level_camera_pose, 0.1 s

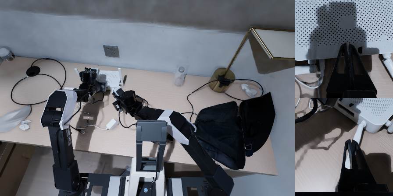R -156 848 473, -61 42 67, 74 1 67, 0. L -257 860 566, 8 69 72, 99 0 -11, 0. Camera 926, 2 88 48, 100 -2 0
R461712368439542567574501567000 L436715391508569572599500489000

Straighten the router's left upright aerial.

R463715383438523575577500564000 L429704383504554584600501494000
